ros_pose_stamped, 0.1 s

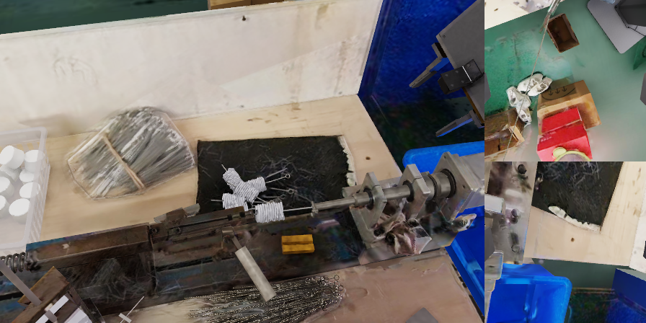R 381 -265 273, 39 21 -90, 91 -21 35, 80. L 350 482 447, -8 -5 -100, -66 -74 9, 80. Camera 120 273 767, 52 -36 -77, -57 -82 0
right_pose: {position: {x: 0.3809, y: -0.2647, z: 0.2725}, orientation: {x: 0.745, y: 0.626, z: 0.223, w: 0.046}}
right_gripper: {position: 0.0800}
left_pose: {position: {x: 0.3502, y: 0.4825, z: 0.4465}, orientation: {x: 0.933, y: -0.357, z: -0.028, w: 0.038}}
left_gripper: {position: 0.0800}

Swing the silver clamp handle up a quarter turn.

right_pose: {position: {x: 0.3756, y: -0.2506, z: 0.2935}, orientation: {x: 0.655, y: 0.716, z: 0.223, w: 0.090}}
left_pose: {position: {x: 0.3501, y: 0.4825, z: 0.4463}, orientation: {x: 0.933, y: -0.357, z: -0.028, w: 0.038}}
